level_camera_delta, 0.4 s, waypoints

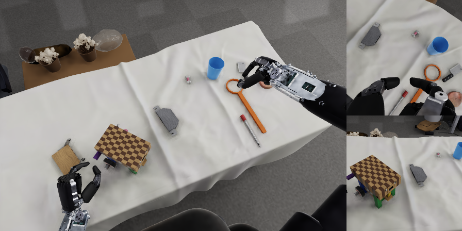R 209 537 397, -41 87 28, 50 -4 87, 16, tips 27 23 142, 16 62 140, 2 26 75, -14 30 76, -32 34 79. L -242 668 167, 42 -1 91, -64 -72 28, 16, tips -16 29 139, -5 69 135, 6 33 70, 22 35 69, 39 39 69. Camera 764, 1 89 45, 100 -1 0

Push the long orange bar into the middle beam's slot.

R555579543483541488513t500497501i500502501 L500500500500500500507t500500500i500500500r500500500
